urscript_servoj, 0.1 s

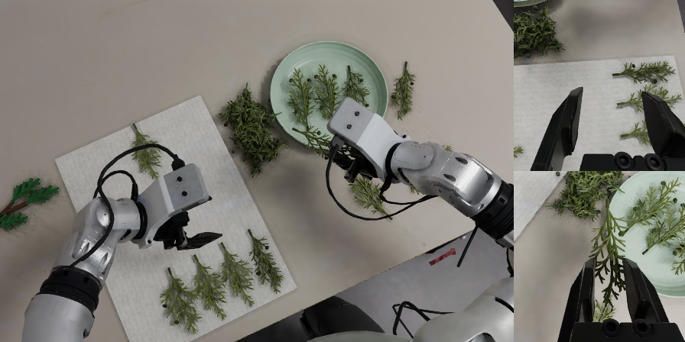R joints -28 -69 20 -20 69 56 6, 315 -161 94, 58 38 -72, 60 -80 6, 23. L joints -87 61 -106 10 -68 -1 -55, 284 48 99, -9 -73 -67, -100 8 5, 51. Camera 89 54 926, 27 -11 -96, -36 -93 0
servoj([-0.4809, -1.1968, 0.3540, -0.3432, 1.2107, 0.9823, 0.0993]) # right
rq_move(184) # right
servoj([-1.5243, 1.0640, -1.8434, 0.1786, -1.1904, -0.0237, -0.9553]) # left
rq_move(96) # left

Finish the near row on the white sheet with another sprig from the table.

servoj([-0.5402, -1.2106, 0.4309, -0.4086, 1.1499, 0.9887, 0.2456]) # right
rq_move(255) # right
servoj([-1.5267, 0.9099, -1.7428, 0.2739, -1.1283, -0.0015, -1.0443]) # left
rq_move(93) # left
